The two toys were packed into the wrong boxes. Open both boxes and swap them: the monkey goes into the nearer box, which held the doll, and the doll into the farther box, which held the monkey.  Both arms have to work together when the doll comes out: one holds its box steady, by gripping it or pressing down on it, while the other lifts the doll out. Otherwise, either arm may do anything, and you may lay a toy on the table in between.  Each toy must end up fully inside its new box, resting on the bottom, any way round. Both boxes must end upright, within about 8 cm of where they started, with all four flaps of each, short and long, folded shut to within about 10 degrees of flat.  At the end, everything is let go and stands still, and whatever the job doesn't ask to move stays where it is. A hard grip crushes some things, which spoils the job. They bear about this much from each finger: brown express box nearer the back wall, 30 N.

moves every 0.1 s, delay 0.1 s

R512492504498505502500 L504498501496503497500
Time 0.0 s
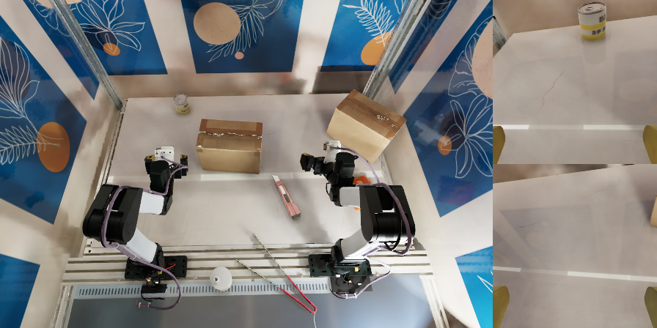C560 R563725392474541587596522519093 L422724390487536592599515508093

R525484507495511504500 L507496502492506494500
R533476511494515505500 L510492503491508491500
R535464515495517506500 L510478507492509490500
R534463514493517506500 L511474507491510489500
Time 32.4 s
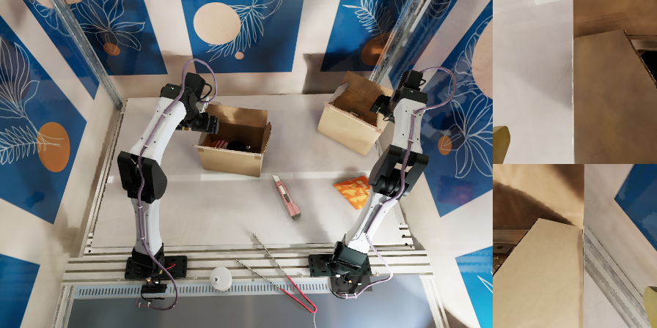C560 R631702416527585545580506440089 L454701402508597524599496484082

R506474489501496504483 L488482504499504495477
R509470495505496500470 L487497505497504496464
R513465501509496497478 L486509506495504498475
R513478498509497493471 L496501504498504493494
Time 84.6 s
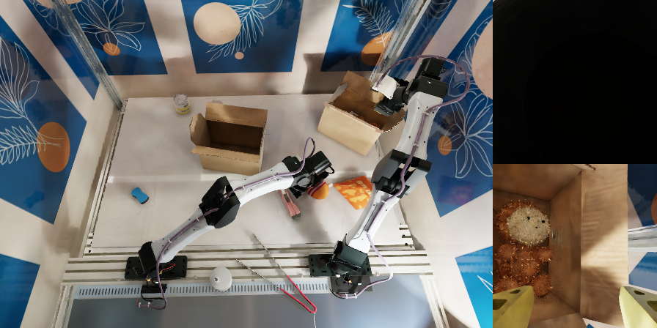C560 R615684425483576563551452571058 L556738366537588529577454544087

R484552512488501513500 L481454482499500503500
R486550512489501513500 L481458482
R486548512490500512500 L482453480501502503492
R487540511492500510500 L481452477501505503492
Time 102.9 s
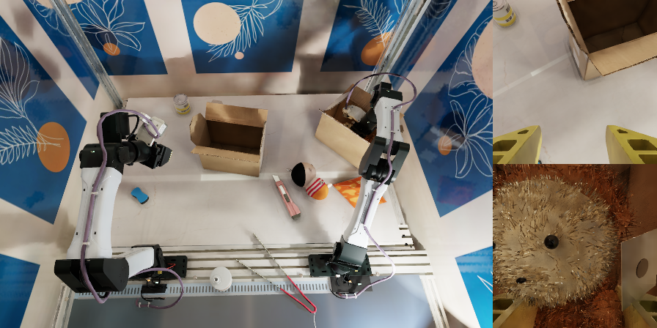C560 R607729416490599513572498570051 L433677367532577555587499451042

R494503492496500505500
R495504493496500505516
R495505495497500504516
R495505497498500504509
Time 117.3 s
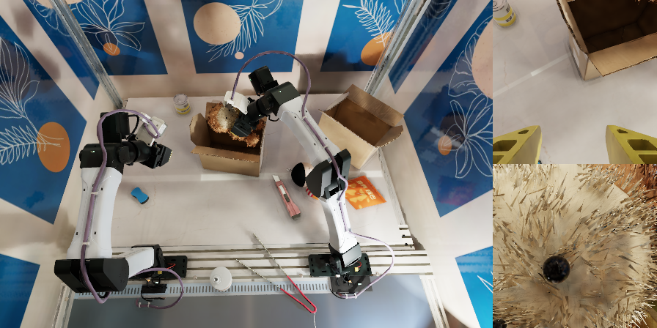C560 R486689399435575512521502598059 L433677367532577555587499451042

R498574499494498478490
R498570500495498480490
R499564500495499481490
R500562500496499481490
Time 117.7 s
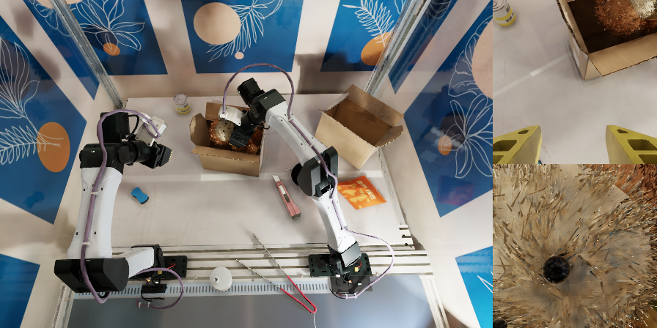C560 R486705399449586508521504598059 L433677367532577555587499451042

R500559500496499483490
R501558498495499483490
R502556497494499485490
R503552497495499486490
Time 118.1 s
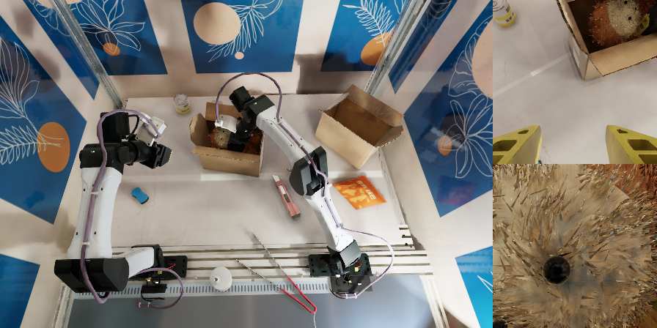C560 R484717400460591507521502598059 L433677367532577555587499451042

R504544495495499488490
R504539494495499490490
R503537495496500491490
R503534495496500492490
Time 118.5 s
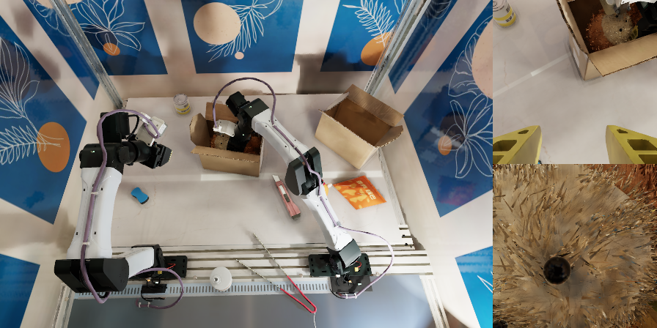C560 R485723400466594506521502598059 L433677367532577555587499451042

R502538494495500491490
R502540494494499491490
R502542494494499491490
R503538493494500492490
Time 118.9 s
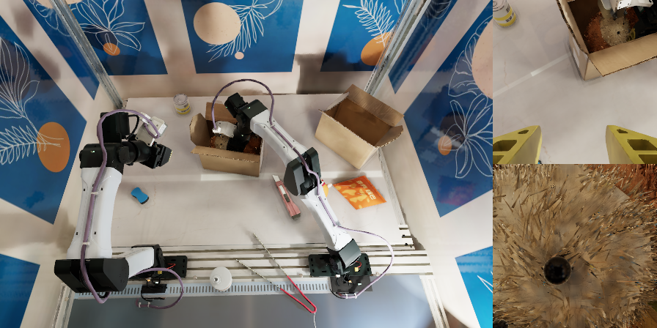C560 R485725400468595506521501598059 L433677367532577555587499451042

R504531492495500493505
R504528492495500493500
R502527494495499495514
R500525497496499497508
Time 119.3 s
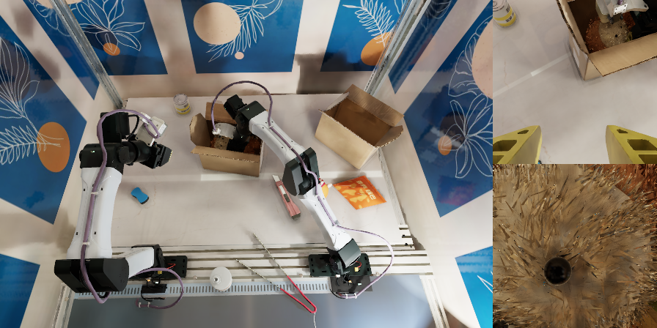C560 R485727400470595506521501598061 L433677367532577555587499451042

R499524500497499498500
R499524499497499498500
R499524499497499498500
R499524499496499498500
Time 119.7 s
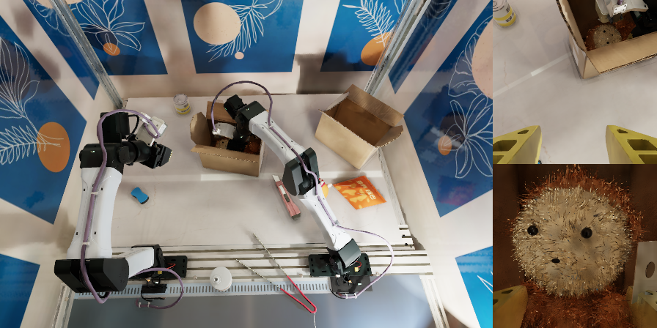C560 R485727401469595506521501598067 L433677367532577555587499451042

R500525498496499498500
R500525498496499498500
R500526497495499497500
R501526496495499497500
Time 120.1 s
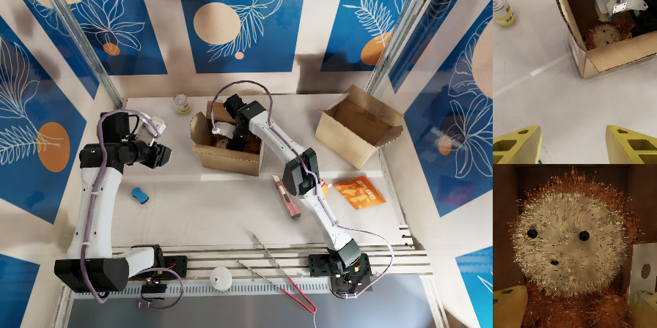C560 R484727401469595507521500598067 L433677367532577555587499451042

R501523496496499498500
R502511496497499499500
R501501498
R499495499
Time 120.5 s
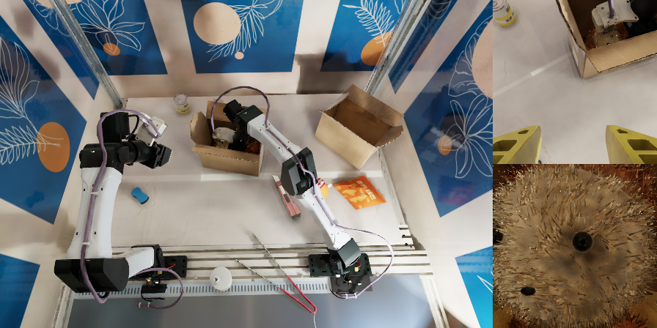C560 R485735401472596503521503598067 L433677367532577555587499451042

R499495498
R499495498
R500496499
R500496499
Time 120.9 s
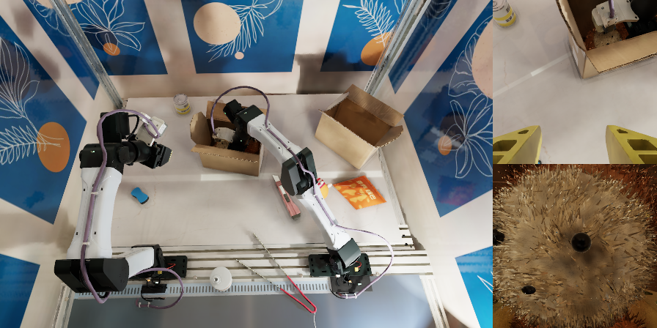C560 R484734400471596503520503598067 L433677367532577555587499451042

R500496500
R500497500
R501498500
hold
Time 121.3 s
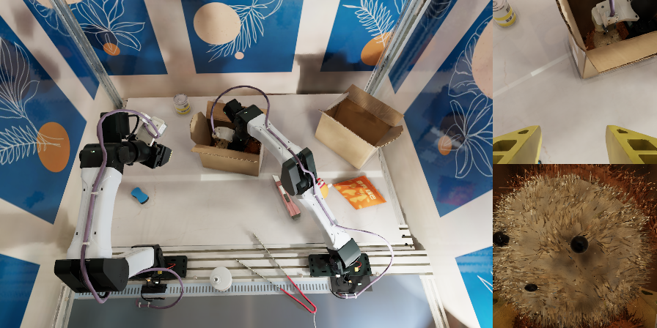C560 R484734401470595503520504598067 L433677367532577555587499451042

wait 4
R501484498500501503500
R502469497500501507500
R502456497500501511500
R502444498502501513500
R501432502505501517500
R501429505507500520500
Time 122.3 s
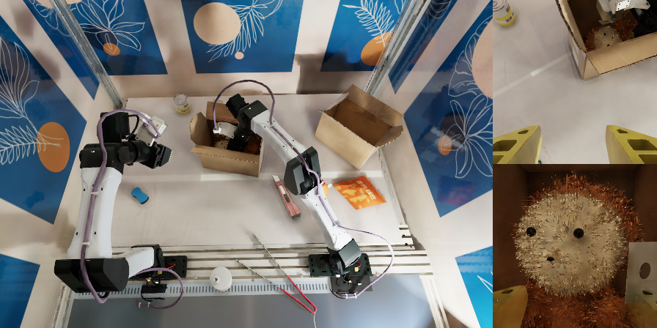C560 R484724400462593503520505598067 L433677367532577555587499451042

R505429502506499520500
R506428502507499521500
R512429499506501520500
R518429495505502519500
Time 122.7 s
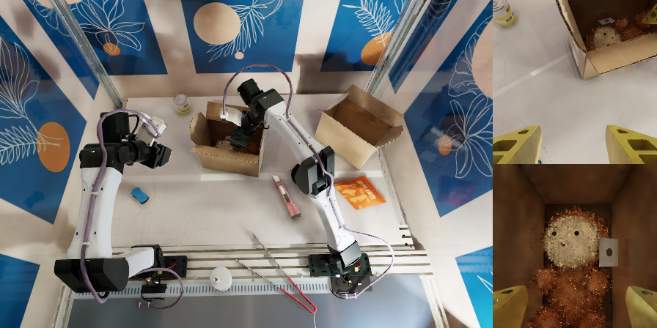C560 R487705400448585507520505598067 L433677367532577555587499451042

R526444491503505513500
R532459488501508507500
R535474486498510501500
R527483490498510500500
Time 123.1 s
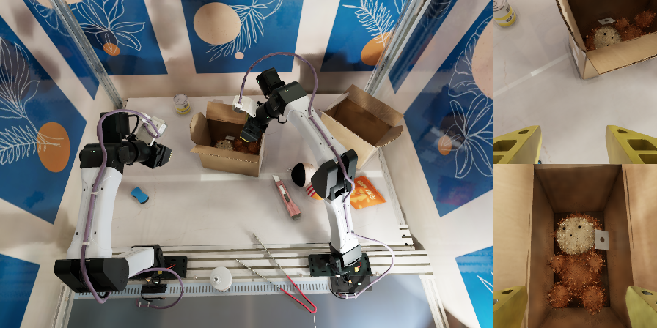C560 R497689396440580510524506597067 L433677367532577555587499451042

R530486489497511499505
R536487485495513497505
R542485483495514496500
R547486482496516496500
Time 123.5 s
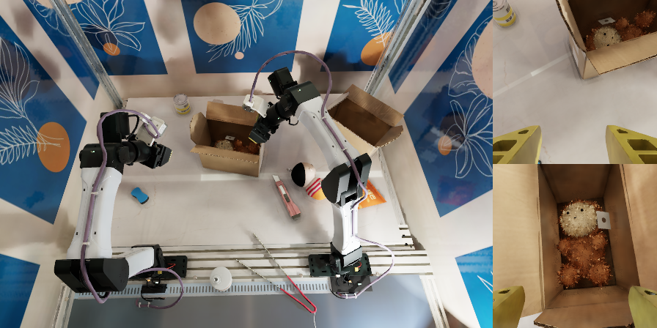C560 R505686392442581511532510594071 L433677367532577555587499451042

R549492481496517495500
R547498481496516494500
R545506486497516495506
R544513488498516495506
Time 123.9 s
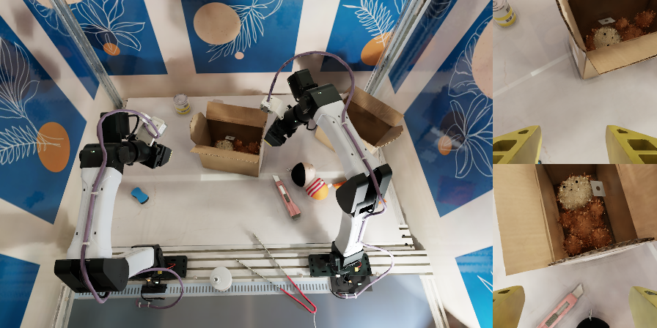C560 R519683386446583514544513589072 L433677367532577555587499451042

R539515492500515496500
R536514495502514497500
R535514495503514497500
R538517492502514497500
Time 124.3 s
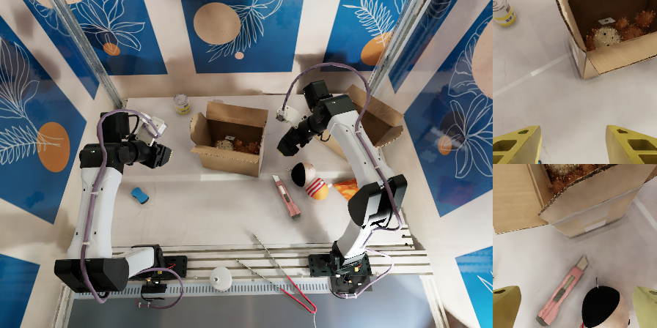C560 R531688379451586515554517582076 L433677367532577555587499451042

R528511497503511497500
R529511497503510497500
R531513497503510496500
R539519491501512496500
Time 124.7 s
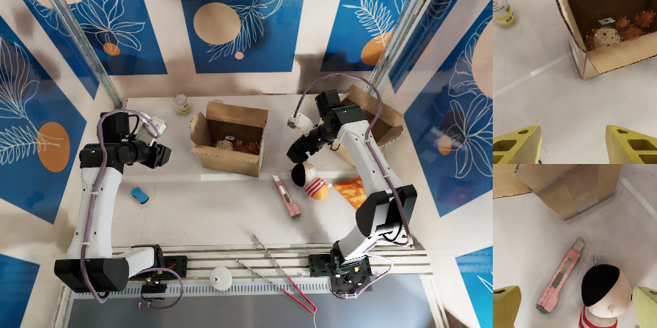C560 R539693375454587516562518576076 L433677367532577555587499451042

R530513495502509496500
R530513495502509496500
R532515494501509495500
R538519490500510495500
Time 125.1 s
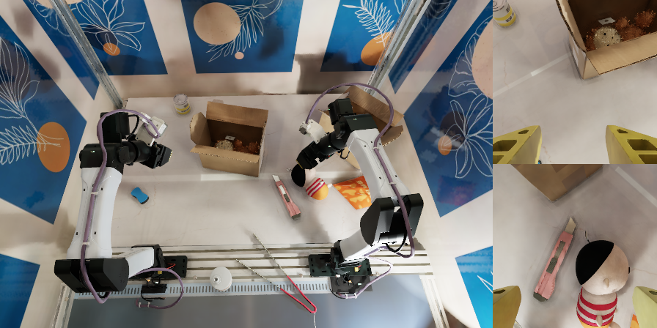C560 R549697372457589518569520569076 L433677367532577555587499451042

R532515493501508495500
R526512494501507495500
R522511494500505496500
R522512494500505496500
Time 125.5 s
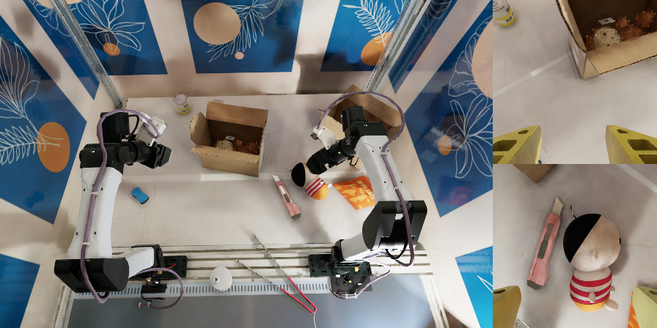C560 R557701369460590518576521562076 L433677367532577555587499451042

R520512493499505496500
R516510493499504496500
R514509493500503496500
R514508493500503496500
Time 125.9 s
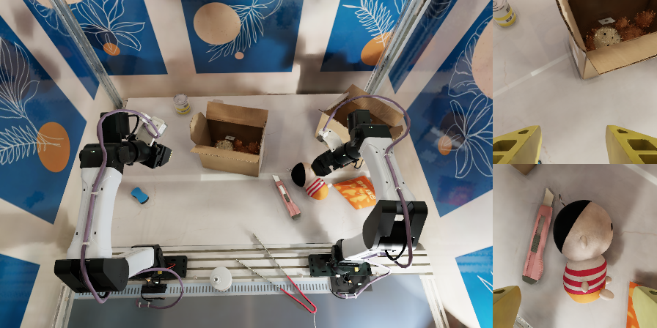C560 R562704368461591517579523558076 L433677367532577555587499451042

R514509492499503496500
R514508493499503495500
R513508493499503495500
R510508493499502496500
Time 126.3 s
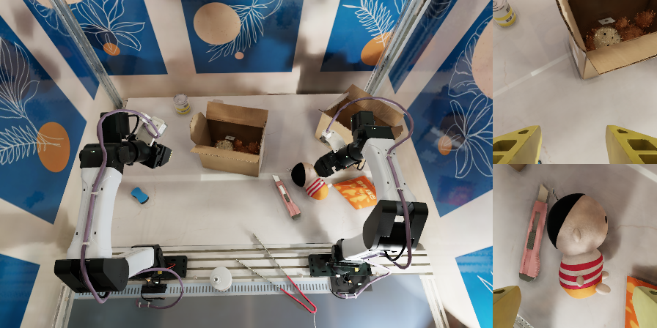C560 R564705367462591517580523555076 L433677367532577555587499451042

R508507493500501496500
R507506494500501496500
R507505494500501496500
R507505495500501496500
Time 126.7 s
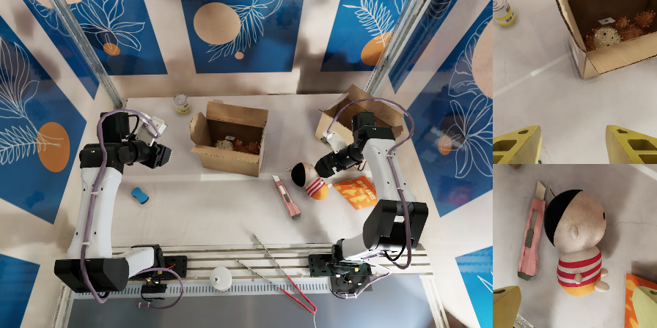C560 R565705367463591517581523555076 L433677367532577555587499451042

R506505495500501497500
R505504496
R504502499
R502501501
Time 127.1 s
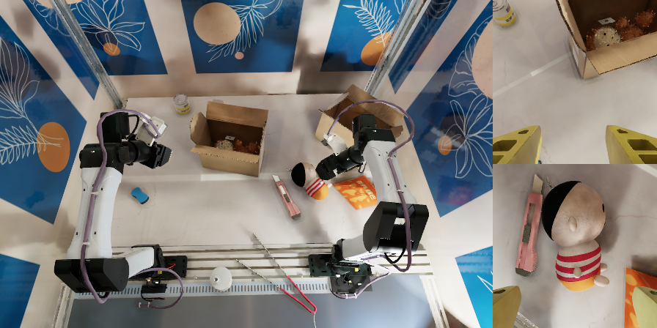C560 R566706365465592517581521554076 L433677367532577555587499451042

hold
hold
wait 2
R496514501497496497509
R492529502493492495509
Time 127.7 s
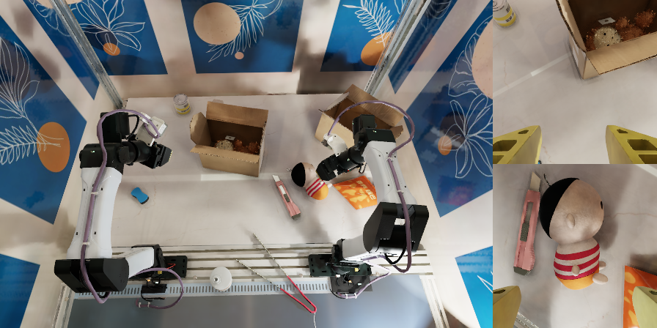C560 R566707365466592516582521554078 L433677367532577555587499451042

R491535502491490494505
R488543503489489493505
R488546503490490493505
R490538502492492494500
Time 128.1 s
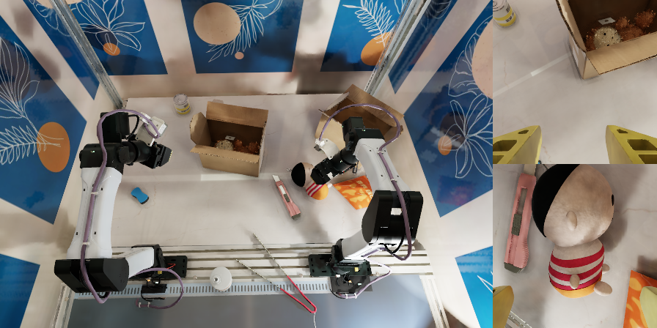C560 R564716365470595506578521559088 L433677367532577555587499451042

R491539502494496496500
R492537503496499497500
R493532503497500498500
R492530502
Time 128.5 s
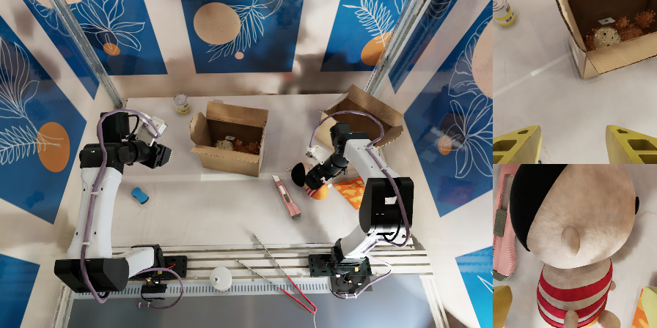C560 R562727365473596500575521562089 L433677367532577555587499451042

R493527503
R493525501
R493523500
R493520499
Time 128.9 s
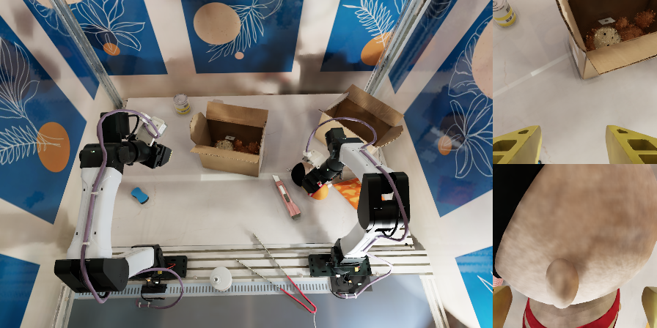C560 R560733365474597501575520563089 L433677367532577555587499451042

R493519499498502499500
R494518498497502499500
R495515498497502499500
R496509498497502500500
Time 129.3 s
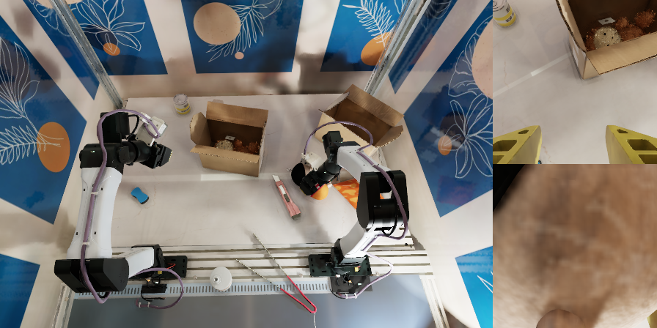C560 R559737365474597502575519563089 L433677367532577555587499451042

R497504497498502500500
R497503497498501500491
R497503496498501500491
R497502497498501500482
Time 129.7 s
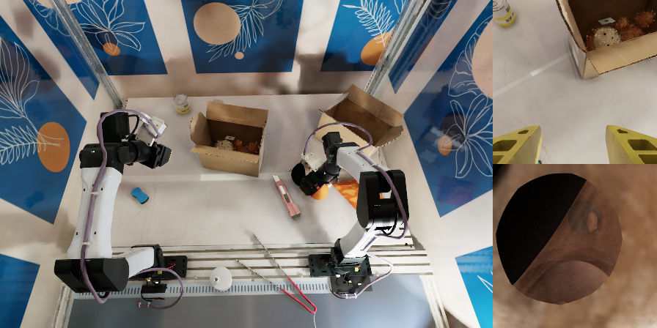C560 R559738365474597502575519563084 L433677367532577555587499451042

R497502497498501500482
R497502498498501500482
R497502498498501500490
R497502498498501500494
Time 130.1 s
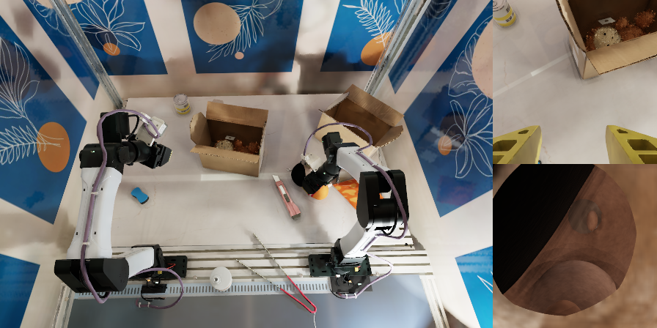C560 R559738365474597502575519563061 L433677367532577555587499451042

R497502498
R498501498
R499501498
R502501498499500500491
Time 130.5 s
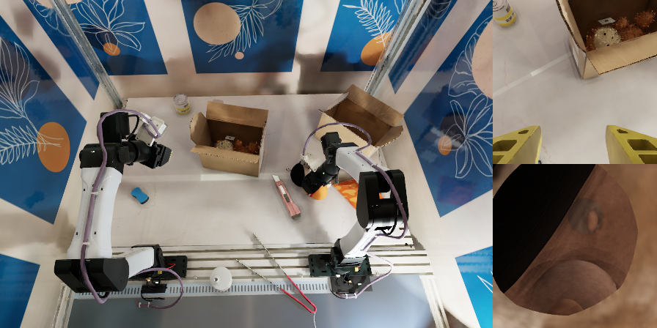C560 R558738365474597502576519562059 L433677367532577555587499451042

R504501498499500500491
R504501498499500500483
R504501498499500500484
R503501498499499500491
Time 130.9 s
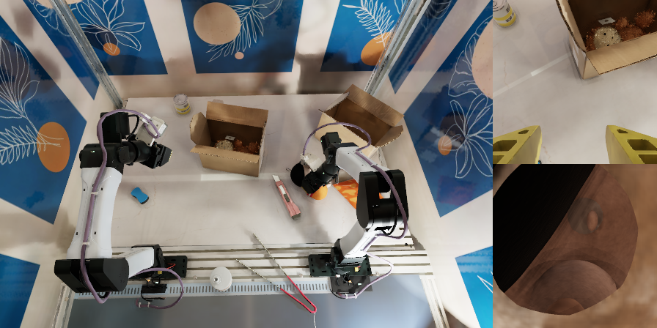C560 R558738365474597502576519562057 L433677367532577555587499451042

R502501498499499500491
R502501498499499500491
R502501498
R502501498
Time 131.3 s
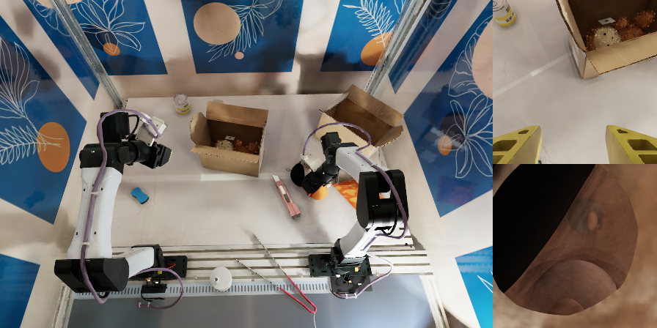C560 R558738365474597502576519562057 L433677367532577555587499451042

R502501498
R501501498
R500501498
R500501498
